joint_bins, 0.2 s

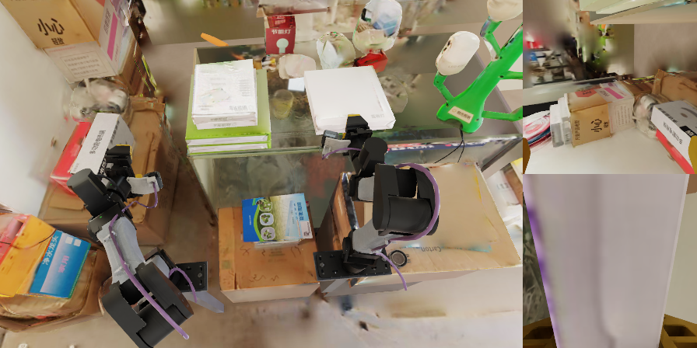R joints -11 86 17 66 -13 -91, 381 -299 160, 100 3 -6, 6 0 100, 35. L joints 34 50 24 -2 39 108, 287 330 173, 92 -14 -36, -36 3 -93, 93. Camera -168 -7 896, 47 -2 -88, -8 -100 -2

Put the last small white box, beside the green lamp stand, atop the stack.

154 120 133 116 154 128 0 128 128 128 128 128 128 255
